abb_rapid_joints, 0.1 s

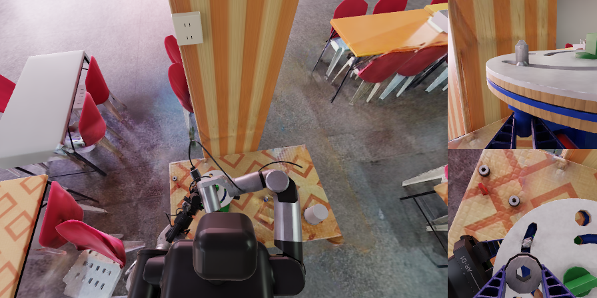R joints -106 -29 82 -107 -66 71 -10, 366 103 300, 44 26 -86, 50 -87 -1, 32. L joints 2 26 -32 -77 13 -45 86, 389 113 187, 84 -50 20, -51 -86 -1, 16. Camera 37 -32 1314, 48 2 -88, 0 -100 -2
T_ROB_R: MoveAbsJ [-105.6,-29.3,81.7,-107.3,-66.4,70.5,-10.2], vmax, fine, tool0;
T_ROB_R: g_MoveTo 32.3;
T_ROB_L: MoveAbsJ [1.6,26.4,-31.6,-76.9,13.5,-45.2,85.6], vmax, fine, tool0;
T_ROB_L: g_MoveTo 15.8;

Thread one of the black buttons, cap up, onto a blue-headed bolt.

T_ROB_R: g_MoveTo 0.0;
T_ROB_L: MoveAbsJ [2.1,26.9,-31.4,-78.7,13.6,-43.9,85.8], vmax, fine, tool0;
T_ROB_L: g_MoveTo 0.0;
